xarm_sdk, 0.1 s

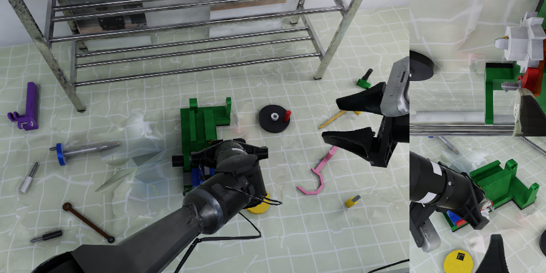R 315 -182 263, 49 65 -58, 81 -58 3, 60. L 376 -24 90, 64 -4 -77, 6 100 -1, 17. Camera 92 59 676, 47 -7 -88, -14 -99 0
right.set_servo_cartesian([315.4, -182.3, 262.9, 177.4, -54.5, 56.3])
right.set_gripper_position(507)
left.set_servo_cartesian([376.2, -24.1, 90.3, -179.5, 39.6, 177.1])
left.set_gripper_position(144)

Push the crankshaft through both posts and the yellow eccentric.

right.set_servo_cartesian([315.4, -182.3, 262.9, 177.3, -54.5, 56.4])
left.set_servo_cartesian([359.6, -22.8, 111.0, -179.1, 39.6, 177.4])
left.set_gripper_position(134)
